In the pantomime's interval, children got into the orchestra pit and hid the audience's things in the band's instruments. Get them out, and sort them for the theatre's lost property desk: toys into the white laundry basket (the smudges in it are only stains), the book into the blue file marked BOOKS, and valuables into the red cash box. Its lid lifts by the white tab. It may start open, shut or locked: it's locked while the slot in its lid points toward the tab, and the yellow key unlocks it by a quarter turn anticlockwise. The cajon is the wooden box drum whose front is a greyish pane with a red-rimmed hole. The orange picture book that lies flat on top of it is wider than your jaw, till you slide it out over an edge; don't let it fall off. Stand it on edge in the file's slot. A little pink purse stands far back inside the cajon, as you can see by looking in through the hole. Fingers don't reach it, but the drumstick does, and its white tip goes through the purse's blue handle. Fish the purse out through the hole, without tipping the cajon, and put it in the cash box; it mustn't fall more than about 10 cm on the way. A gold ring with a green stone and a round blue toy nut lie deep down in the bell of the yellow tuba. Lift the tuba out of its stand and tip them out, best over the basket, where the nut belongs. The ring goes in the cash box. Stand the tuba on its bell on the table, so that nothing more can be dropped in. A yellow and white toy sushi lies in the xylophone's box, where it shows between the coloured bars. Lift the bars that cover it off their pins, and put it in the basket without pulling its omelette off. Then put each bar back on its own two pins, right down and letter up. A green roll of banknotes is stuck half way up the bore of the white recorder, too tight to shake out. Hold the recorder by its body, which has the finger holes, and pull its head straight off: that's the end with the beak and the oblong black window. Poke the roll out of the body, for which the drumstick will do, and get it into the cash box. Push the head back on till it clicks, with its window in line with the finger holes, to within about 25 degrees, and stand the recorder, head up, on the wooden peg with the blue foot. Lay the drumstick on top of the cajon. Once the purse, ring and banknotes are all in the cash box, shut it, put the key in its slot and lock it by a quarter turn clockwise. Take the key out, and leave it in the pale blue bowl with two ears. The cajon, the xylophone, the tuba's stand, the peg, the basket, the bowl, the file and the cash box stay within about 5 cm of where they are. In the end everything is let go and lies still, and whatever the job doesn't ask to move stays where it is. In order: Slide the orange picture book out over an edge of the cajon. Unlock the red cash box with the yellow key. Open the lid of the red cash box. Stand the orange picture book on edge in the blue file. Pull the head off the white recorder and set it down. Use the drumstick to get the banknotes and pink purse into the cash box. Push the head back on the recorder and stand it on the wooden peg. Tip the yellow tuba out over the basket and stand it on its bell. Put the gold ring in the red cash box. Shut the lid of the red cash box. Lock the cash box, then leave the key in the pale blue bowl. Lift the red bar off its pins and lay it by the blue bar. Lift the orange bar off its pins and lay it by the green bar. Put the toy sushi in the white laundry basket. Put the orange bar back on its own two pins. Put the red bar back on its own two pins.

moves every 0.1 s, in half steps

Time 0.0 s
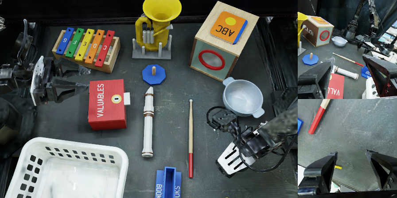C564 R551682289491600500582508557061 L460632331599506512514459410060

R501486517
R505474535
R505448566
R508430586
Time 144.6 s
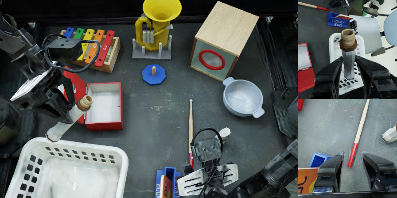C564 R524680291481575563597505523030 L457626302552571453489450414024

R508524508505500496500
R508526508
R507528506
R505528506
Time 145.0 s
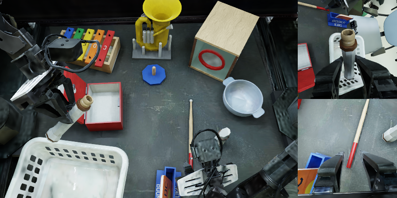C564 R524682291481575563597504524030 L457626302552571453489450414024

R505526506
R505526506
R505524506
R508526508
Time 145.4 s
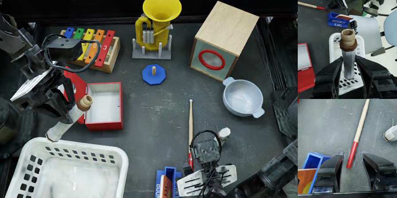C564 R524684291481575563597504524030 L457626302552571453489450414024

R508526508
R508526508
R505522506
R504520505
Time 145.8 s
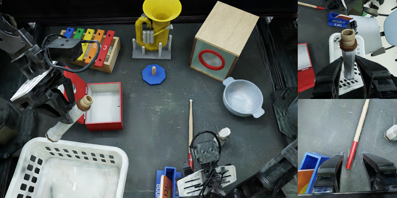C564 R524686291481575564597504524030 L457626302552571453489450414024

R501520502503502501500
R501522502
R498522501501500502500
R500518500
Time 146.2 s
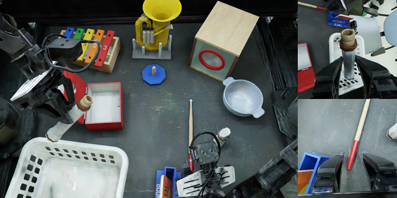C564 R524687291480575563597506523030 L457626302552571453489450414024

R503516501
R503514503
R504514505
R506514504
R506514504
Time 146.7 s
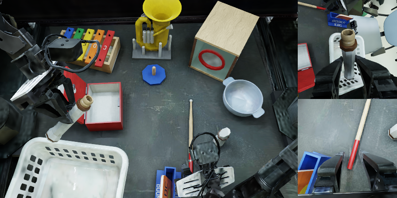C564 R524688291480575563597506523030 L457626302552571453489450414024

R505510502
R503506503
hold
R503502501502500499470
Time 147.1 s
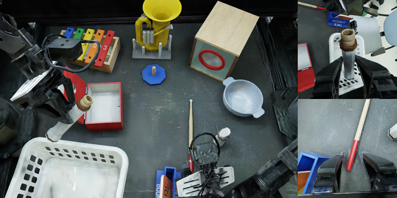C564 R524689291481574564597505523024 L457626302552571453489450414024

R500502500500500500470
R502500499500500500484
R502500499499502498490
R501500497499500498490
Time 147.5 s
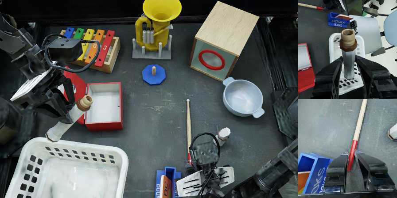C564 R524689292481574564597505523011 L457626302552571453489450414024

R499500498499500498490
R499500498
hold
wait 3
R499480498
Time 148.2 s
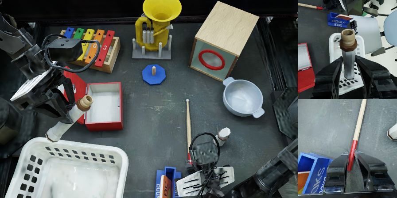C564 R524689292481574564597504523011 L457626302552571453489450414024

R499462498
R499424498
R495392498498500505494
R495414498498500505500
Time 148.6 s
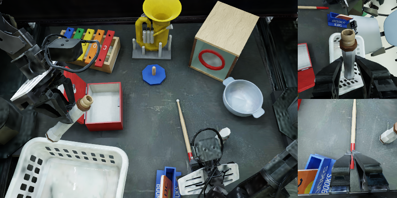C564 R525679292483574565597502523000 L457626302552571453489450414024

R495450498498500505500
R500500500500500500500
R500500500
hold
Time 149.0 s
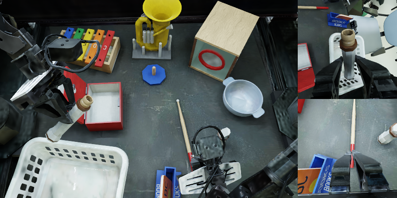C564 R525677291483575564597502523000 L457626302552571453489450414024

R498494501
R498496501
R498500501498502501514
R496506502496502500508
R497510503491504500513
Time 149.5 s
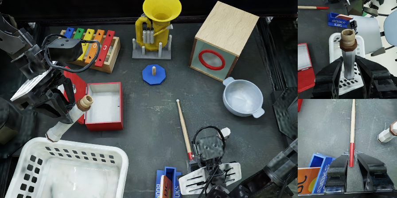C564 R525678291484576563598502522010 L457626302552571453489450414024

R495514504491506500508
R497516508491506500506
R499512507493504499500
R501512506495504498511
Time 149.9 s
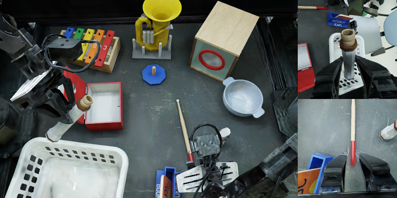C564 R525681291486580558598503519019 L457626302552571453489450414024

R501512508495504498511
R501512508495504498507
R501512508
R503512507497504497500
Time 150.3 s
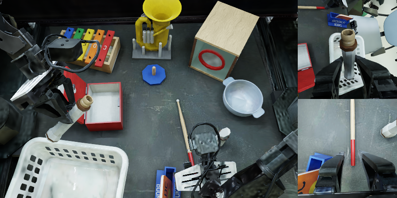C564 R525682291488582555599502517028 L457626302552571453489450414024

R501510508
R501508508
R501508508
R501510506
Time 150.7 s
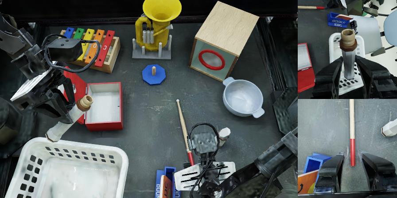C564 R525684291490583554599502516028 L457626302552571453489450414024

R501510508
R501510508
R501510508
R502510510
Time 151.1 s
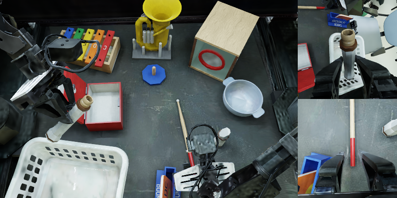C564 R525686290490583554599501517028 L457626302552571453489450414024

R500510509
R500506509
R500504511
R500500509
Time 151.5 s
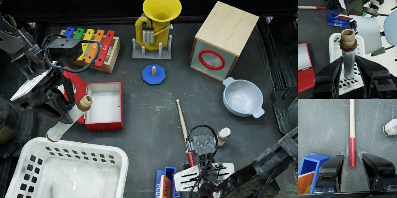C564 R525687290490583554599501517028 L457626302552571453489450414024

R500500509
R500500509
R500498509
R501498506
R501500506
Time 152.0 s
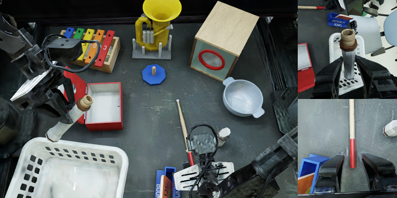C564 R525687291490583555599501516028 L457626302552571453489450414024

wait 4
R500500500
R500502500
R500506500
R499510498
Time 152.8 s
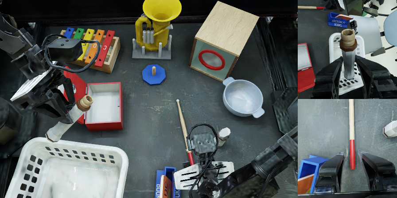C564 R525687292490583555599502516028 L457626302552571453489450414024

R501512497
R502514499
R502514499
R503516501
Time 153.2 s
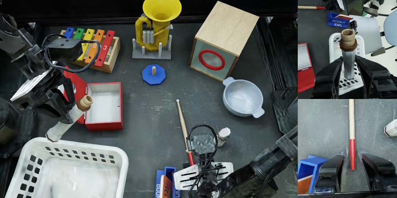C564 R525689292490583555599502516028 L457626302552571453489450414024

R502514499
R502516499498500501500
R502514499
R502516499
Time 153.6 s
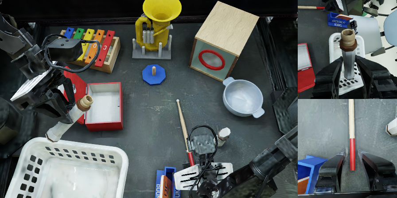C564 R525690292489583554599503516028 L457626302552571453489450414024

R500512500
R502508499
R504508498
R503508501
R504508498
R502506499
R500500500500500500500
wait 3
R500500500500500500472
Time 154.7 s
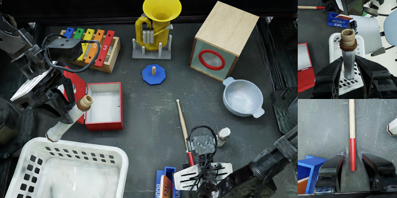C564 R525691292489583554599503516021 L457626302552571453489450414024

R500500500500500500472
R502500499500500500486
R504500498499500498490
R501500497499500498490
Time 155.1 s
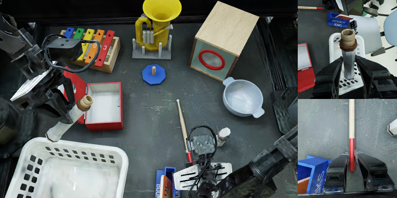C564 R525691292488583554599504516011 L457626302552571453489450414024

R502500499500500500490
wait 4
R502490499
R502480499
R499462498
R497442497
R494430496
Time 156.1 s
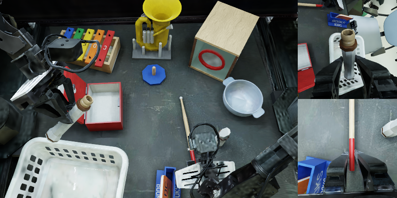C564 R526687293491583555599501515011 L457626302552571453489450414024

R489424494
R488444492
R488466492
R488478492
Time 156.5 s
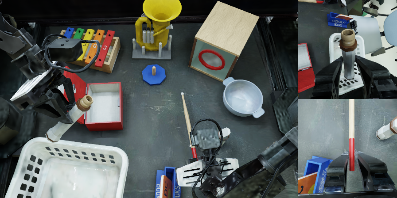C564 R527681293491583555599501514011 L457626302552571453489450414024

R488480492
R488480492
R488480492
R489486496
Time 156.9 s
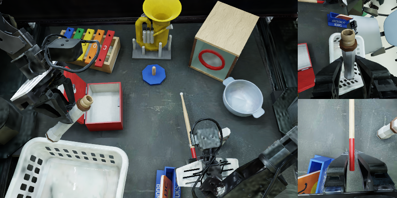C564 R526679292490583555599502515011 L457626302552571453489450414024

R492490497
R497496499
hold
hold
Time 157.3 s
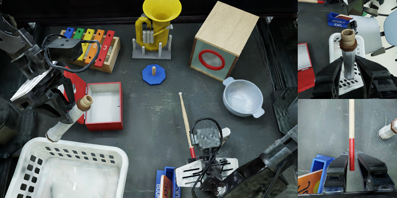C564 R525679292489583554599503515011 L457626302552571453489450414024

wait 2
L505510506505504496490
L513518514509506490490
L524532529515508485490
L529544540518510481490
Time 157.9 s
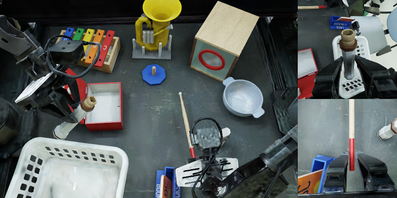C564 R525679292489583554599503515011 L460629304555570454480458411024

L531550545520510480490
L531552545520510480490
L529550542518510481490
L527548541518508481490
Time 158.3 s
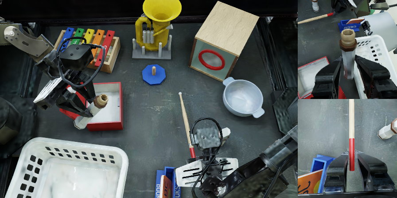C564 R525679292489583554599503515011 L466637311560568459467474409024

L527546541520508480490
L526544539520508482490
L524544540520506482490
L521542537519506483490
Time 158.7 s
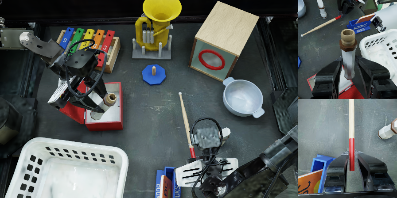C564 R525679292489583554599503515011 L471644318566565464458493410024

L520542535519506485490
L518538536520506487490
L516536532520506487490
L513534529518504487490
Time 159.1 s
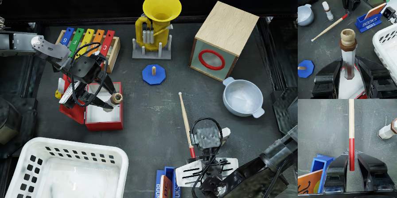C564 R525679292489583554599503515011 L475649323571563469452511413024

L507524521512500492490
L498522514
L490524511
L488524512
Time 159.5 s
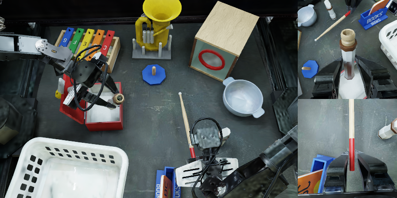C564 R525679292489583554599503515011 L476652325573562471452516414024

L490522511
L489520509
L488520508
L488520508
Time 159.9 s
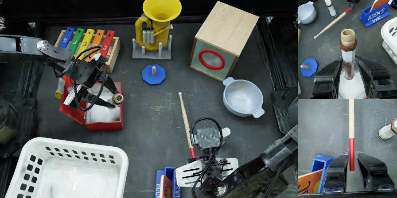C564 R525679292489583554599503515011 L475656326573562472452517414024

L489516505
L493510503
L495506502
L493506503
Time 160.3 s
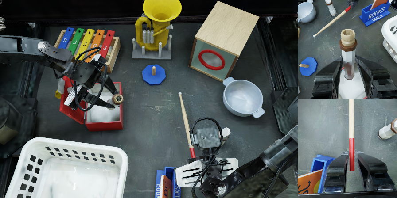C564 R525679292489583554599503515011 L475657327573562471452516414024

L493504503
L494504501
L496502500
L496500500
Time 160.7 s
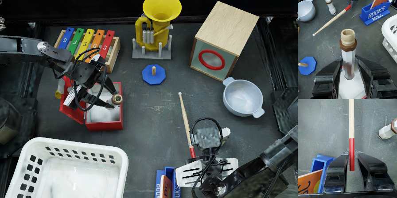C564 R525679292489583554599503515011 L474657327572563471453515413024

hold
hold
hold
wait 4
R488478499492502501490
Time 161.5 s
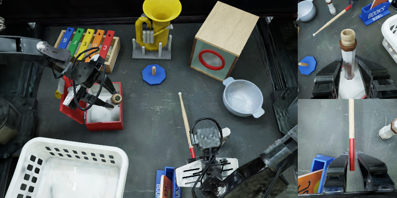C564 R525679292489583554599503515011 L474657327573563472453515413024

R477458497484504503490
R458422499472508506490
R446398507462512508490
R441382509457514511490
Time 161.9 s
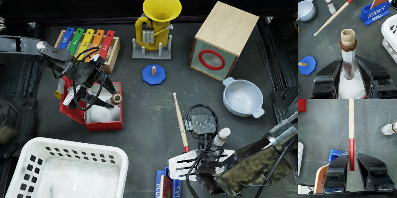C564 R519665290487591539599509512011 L474657327573563472453515413024

R441380509455514511490
R445382509455510511490
R447382508456510513490
R451382513454510514490
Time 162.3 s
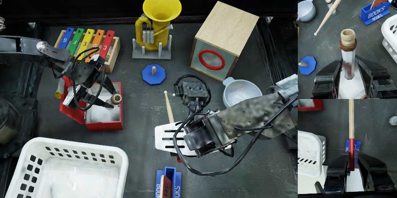C564 R510644291483597514598517503011 L474657327573563472453515413024

R454380514454508514490
R455382518455506516490
R456384520455506516490
R460384518455504518490
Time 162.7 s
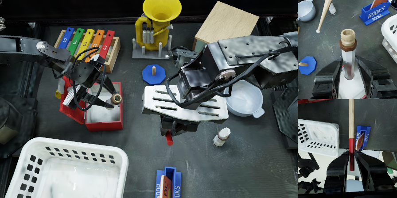C564 R503624293475596489597525494011 L474657327573563472453515413024

R462384519454504519490
R464384523454502520490
R468384525454502520490
R469386525454502520490
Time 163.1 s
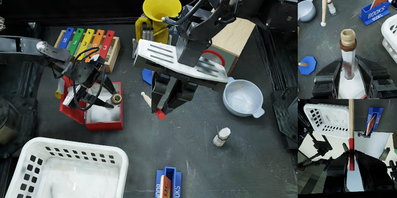C564 R498604297465587465593532485011 L474657327573563472453515413024

R469390525455502522490
R469396523457500521490
R469406525456498520490
R475448518470498511490
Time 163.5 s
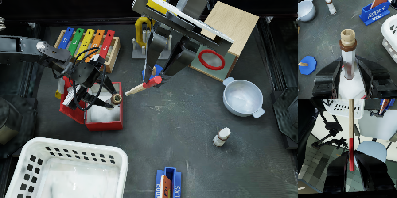C564 R495585300455571446589539476011 L474657327573563472453515413024

R481486515485500505490
R482510508494500501490
R483518506
R482522508
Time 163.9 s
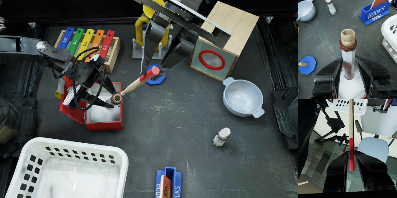C564 R494584301454568443588540475011 L474657327573563472453515413024

R484524507
R484522507
R484522509
R484522509
